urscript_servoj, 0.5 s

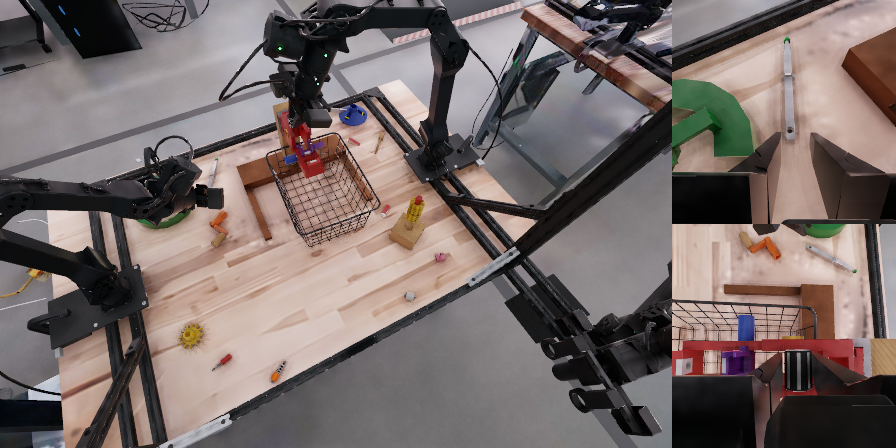R joints -14 99 105 -72 2 -14, 106 -77 257, 12 38 -92, 99 -4 12, 19. L joints 19 79 29 -4 -27 -31, 174 199 61, 61 -33 -72, -51 -86 -3, 20. Camera -445 102 774, 44 -23 -87, -46 -89 1
servoj([-0.2521, 1.7208, 1.8323, -1.2618, 0.0317, -0.2495]) # right
rq_move(195) # right
servoj([0.3364, 1.3839, 0.5087, -0.0686, -0.4786, -0.5352]) # left
rq_move(192) # left

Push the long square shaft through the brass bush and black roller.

rq_move(255) # right
servoj([0.3619, 1.4365, 0.5147, -0.0348, -0.4809, -0.5892]) # left
rq_move(195) # left
